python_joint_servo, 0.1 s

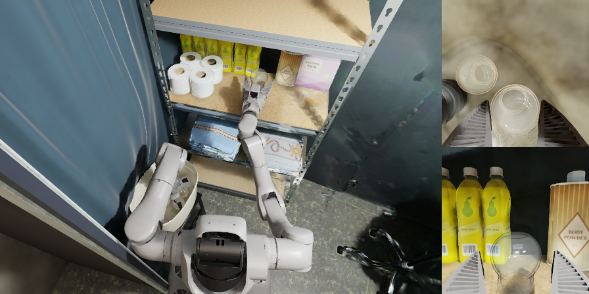R joints -15 4 -20 -105 14 -50 -39, 802 -131 683, 98 -17 -4, -17 -98 1, 116. L joints -44 -10 -160 -88 -132 -13 -22, 406 272 68, -4 -6 -100, -86 -50 7, 85. Camera -182 -8 1538, 56 3 -83, 6 -100 1
right.servo_j([-0.264, 0.062, -0.341, -1.838, 0.246, -0.879, -0.680])
right.gripper.move(0.116)
left.servo_j([-0.767, -0.172, -2.797, -1.532, -2.310, -0.231, -0.384])
left.gripper.move(0.085)

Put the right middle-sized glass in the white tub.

right.servo_j([-0.257, 0.060, -0.341, -1.822, 0.247, -0.869, -0.673])
left.servo_j([-0.761, -0.168, -2.798, -1.523, -2.316, -0.227, -0.388])
left.gripper.move(0.080)
